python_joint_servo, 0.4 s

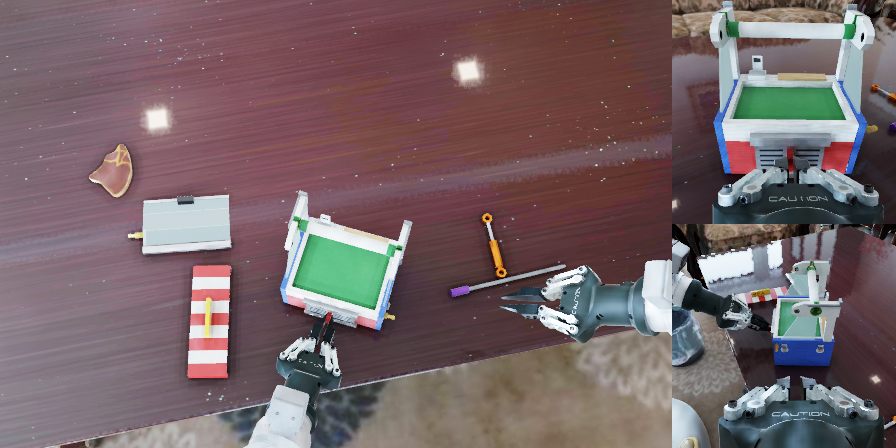R joints -8 2 -49 107 54 -3 -38, 399 -234 178, 33 69 -64, 90 -44 0, 12. L joints 3 -51 85 -106 -70 -15 -50, 454 -2 42, 77 -41 -49, -46 -89 1, 7. Camera 183 38 1148, 35 -7 -93, -19 -98 0
right.servo_j([-0.144, 0.042, -0.860, 1.871, 0.936, -0.050, -0.657])
right.gripper.move(0.012)
left.servo_j([0.054, -0.896, 1.491, -1.853, -1.217, -0.266, -0.880])
left.gripper.move(0.007)

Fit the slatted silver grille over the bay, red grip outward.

right.gripper.move(0.013)
left.servo_j([0.058, -0.905, 1.491, -1.837, -1.225, -0.263, -0.874])
left.gripper.move(0.005)
